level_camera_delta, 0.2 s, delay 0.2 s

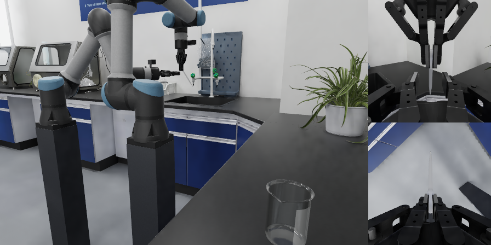R -17 23 1508, 0 100 -1, 37 0 -93, 5. L -49 55 1497, 93 0 36, 36 0 -93, 34. Camera 310, 0 23 97, 100 1 0

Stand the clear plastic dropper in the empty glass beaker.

R499498502500500500495 L501500501500500499499
